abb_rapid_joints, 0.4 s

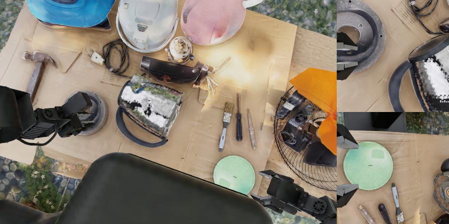R joints 45 -58 1 -120 6 11 49, 182 -265 109, 4 52 -85, 100 -9 0, 61. L joints 150 96 83 -119 56 15 14, 189 317 62, 29 -26 -92, -65 -76 1, 21. Camera 158 17 942, 17 6 -98, 34 -94 0
T_ROB_R: MoveAbsJ [45.3,-57.7,0.7,-120.2,6.1,10.6,49.1], vmax, fine, tool0;
T_ROB_R: g_MoveTo 61.1;
T_ROB_L: MoveAbsJ [149.8,95.9,83.0,-118.5,56.0,14.9,14.3], vmax, fine, tool0;
T_ROB_L: g_MoveTo 21.3;

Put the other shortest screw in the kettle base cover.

T_ROB_R: g_MoveTo 61.6;
T_ROB_L: MoveAbsJ [147.5,89.2,85.0,-126.7,57.4,18.6,14.0], vmax, fine, tool0;
T_ROB_L: g_MoveTo 62.0;
